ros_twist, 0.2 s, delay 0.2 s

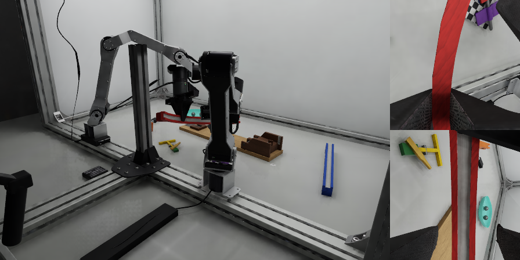R 246 -79 148, 42 79 -45, 32 33 89, 55. L 174 -6 147, -34 -34 -88, -6 -92 38, 14. Camera -594 -693 500, 72 59 -36, 63 -78 0

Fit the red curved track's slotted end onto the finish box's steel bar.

right_twist: {linear: {x: 0.013, y: 0.031, z: -0.023}, angular: {x: 0.00, y: 0.00, z: 0.00}}
right_gripper: {position: 0.054}
left_twist: {linear: {x: 0.000, y: 0.000, z: 0.000}, angular: {x: 0.00, y: 0.00, z: 0.00}}
left_gripper: {position: 0.000}
